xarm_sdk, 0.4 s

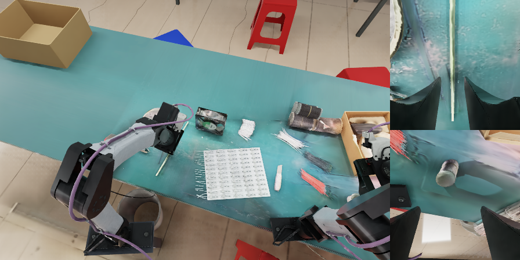R 96 -512 133, 9 -8 -99, 8 -99 8, 86. L 304 149 32, 30 -16 -94, -46 -89 0, 32. Camera -48 47 815, 49 0 -87, -3 -100 -2
right.set_servo_cartesian([96.1, -512.1, 133.5, 175.2, -4.6, 5.3])
right.set_gripper_position(844)
left.set_servo_cartesian([304.2, 149.4, 31.6, 179.9, -20.0, -27.3])
left.set_gripper_position(316)

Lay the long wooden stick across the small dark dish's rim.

right.set_servo_cartesian([96.3, -512.0, 133.4, 175.2, -4.7, 5.2])
right.set_gripper_position(850)
left.set_servo_cartesian([301.4, 153.8, 10.2, 179.9, -18.7, -27.5])
left.set_gripper_position(250)
